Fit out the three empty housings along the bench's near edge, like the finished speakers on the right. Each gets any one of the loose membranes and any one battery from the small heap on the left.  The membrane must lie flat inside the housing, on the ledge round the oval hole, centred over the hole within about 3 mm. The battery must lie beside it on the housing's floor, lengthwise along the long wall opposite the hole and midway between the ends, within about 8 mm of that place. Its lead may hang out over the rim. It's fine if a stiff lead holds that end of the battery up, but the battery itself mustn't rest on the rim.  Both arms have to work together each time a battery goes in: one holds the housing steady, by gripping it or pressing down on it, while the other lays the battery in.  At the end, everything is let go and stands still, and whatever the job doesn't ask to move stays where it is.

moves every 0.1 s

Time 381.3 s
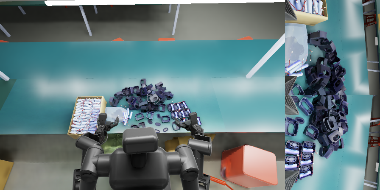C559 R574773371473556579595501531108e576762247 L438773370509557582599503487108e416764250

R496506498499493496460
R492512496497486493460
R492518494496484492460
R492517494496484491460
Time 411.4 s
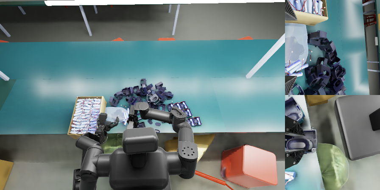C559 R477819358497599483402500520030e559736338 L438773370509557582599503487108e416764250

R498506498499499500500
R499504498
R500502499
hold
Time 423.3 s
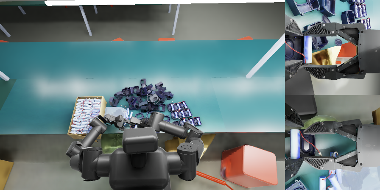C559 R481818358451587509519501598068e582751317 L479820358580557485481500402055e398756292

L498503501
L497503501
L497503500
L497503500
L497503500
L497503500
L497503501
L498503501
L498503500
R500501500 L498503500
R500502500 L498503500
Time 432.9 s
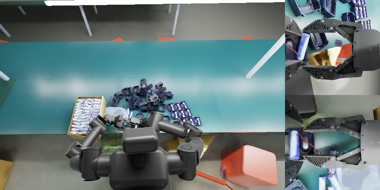C559 R480820359451586509519500598079e581750318 L478819358581558486483500401055e398756291

R500504498 L500506501
R500503498 L499504501
R500502497 L499504501
R500502495 L499503501
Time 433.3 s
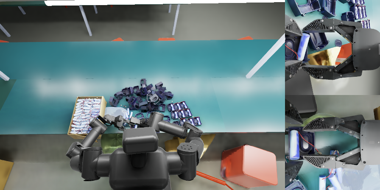C559 R481821359451586510519500598080e581750318 L479820359581557486483500401055e399756291

R499502494 L499503501
R499502493 L499503501
R499502493 L498503500
R499501493 L498503500
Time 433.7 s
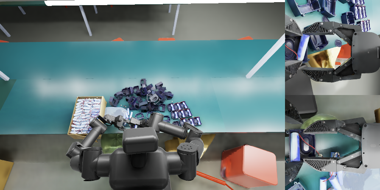C559 R481821358451587510519500598080e582751317 L479820359581557486483500401055e399756291

R499500494 L498504500
R499500495 L498504500
R499500497 L498503500
R499500498 L498503500
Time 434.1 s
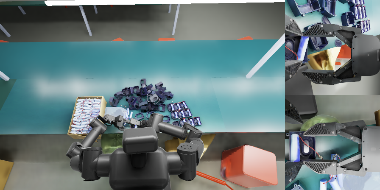C559 R480821357451587509519500598080e582751317 L479820359581557486483500401055e399756291

L498504500
Re502497502 L498503500
Re502497503 L498503500
L498504500
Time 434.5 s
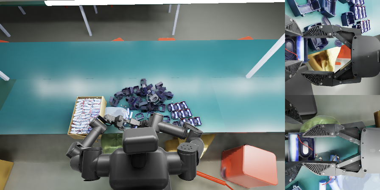C559 R480821356451586509519500598080e582750317 L479820359581557486483500401055e399756291

L498504500
L498503500
L498503500
L498503500
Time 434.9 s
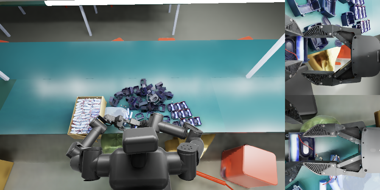C559 R480821356451587509519500598080e582750318 L479820359581557486483500401055e398756291

L498503500
L498504500
L498504500
R496490507500498500500 L492492502499492502500
R492481514 L486481504499485503500
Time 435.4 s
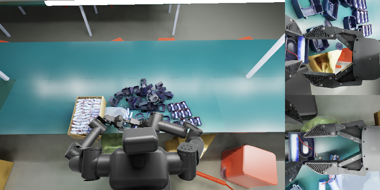C559 R480819357451587508517501598080e581748320 L477818360581558492491499400055e396755288

R485482526501492499500 L481478503500484503531
R481489530501486498500 L481482503500485502531
R487494528502489498500 L485488501500490501523
R487497527501490498500 L486491501500491501509
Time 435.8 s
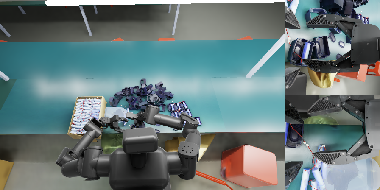C559 R474816367452587500502501600080e574740331 L470812361579561508511499401084e388751279

R484499528500488497500 L485491503500489502500
R482497533502488497500 L484491503500488502500
R483497532502488498500 L484491504500489501500
R486498527501490498500 L484493503500490501500
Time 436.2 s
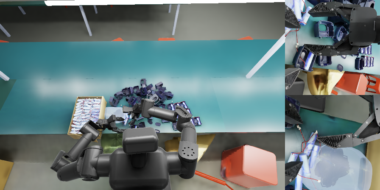C559 R467815379455589492484501599080e564733339 L464810363575563521528499404085e385747273

R489499523501492498500 L486494503500492501500
R489499517501494498500 L489494502500494501500
R492499512500496498500 L492495502500495501500
R493499509500496499500 L492495502500495501500
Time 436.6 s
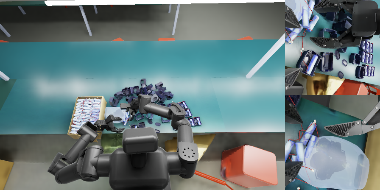C559 R464815386458590489476501597080e555729342 L459808364572564527537499407085e383746269

R494499509500496500500 L492495502500495501500
R495500507500497500500 L493495502501496500500
R495500506500498499500 L494496502501497500500
R496499505500497499500 L494496501500497500500
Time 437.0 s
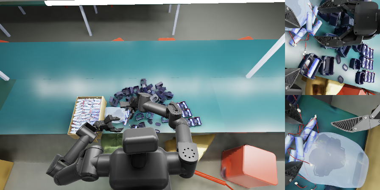C559 R462815389459590487472501596080e551728342 L456808365570564532542499409085e383745267

R495499505 L495495502500497500500
R496500505501498500500 L495496502500497501500
R496500503 L496496502500497501500
R497499501 L498496501
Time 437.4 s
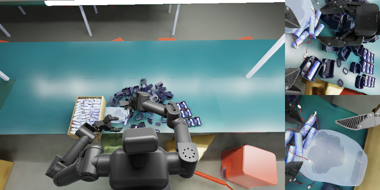C559 R461815391459590487470500596080e548728343 L455807365568565534546499411085e382744266

R498499499 L499497501
R498499498 L500498501
R498500498 L500498501
L500498501
L500498501
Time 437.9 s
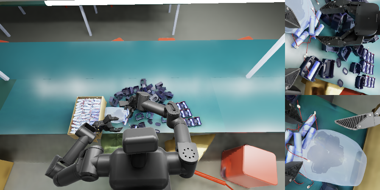C559 R461814391459590487470500595080e547728343 L455807365567565535546499411085e382744265

L500498501
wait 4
R502511502501501495500
R504522503502503490500
R501525501502502493500
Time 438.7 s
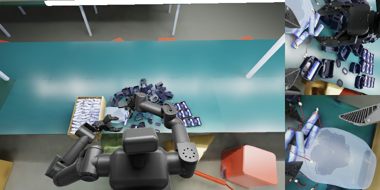C559 R462820391466593490472500596080e543728342 L455806365568565535546499411085e382744266

R500524500
R503517498500500501500
R500506498
hold
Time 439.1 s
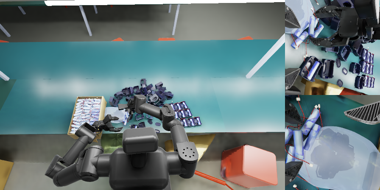C559 R462825391466593490472500596080e541731340 L455806365568565535546499411085e382744266

hold
hold
hold
hold
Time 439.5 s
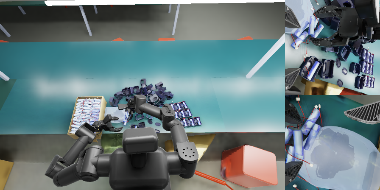C559 R462825391466593490472500596080e541731340 L455806365568565535546499411085e382744266

hold
hold
hold
hold
